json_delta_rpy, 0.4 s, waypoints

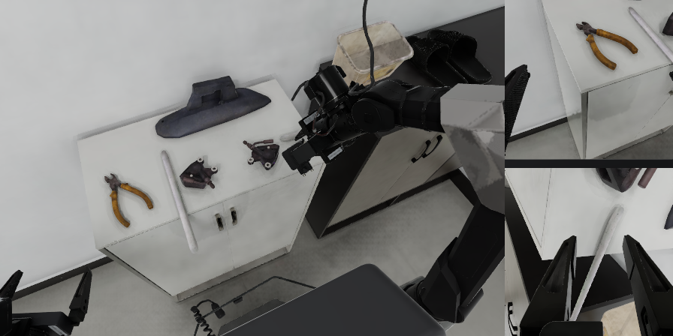R 378 -230 112, 44 16 -89, 86 23 46, 37. L 293 286 162, 90 -35 -26, -37 -93 0, 106. Camera 66 38 670, 47 -21 -86, -42 -91 0

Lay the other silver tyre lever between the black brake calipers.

{"right": {"position": {"x": 70.5, "y": -94.0, "z": -49.9}, "rotation": {"roll": -15.5, "pitch": 12.7, "yaw": -23.1}, "grip": 0.36}, "left": {"position": {"x": 0.1, "y": 0.0, "z": 0.0}}}
